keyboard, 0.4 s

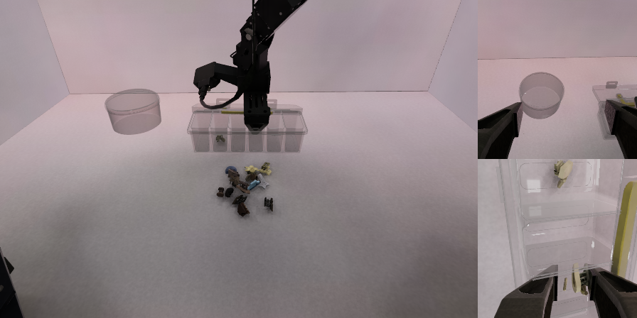R 32 281 518, 0 95 32, 0 -32 95, 22. L -254 1 373, 13 42 90, 99 -10 -10, 69. Camera 337, -1 59 81, 100 1 0

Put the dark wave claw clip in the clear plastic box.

R> r2 z12
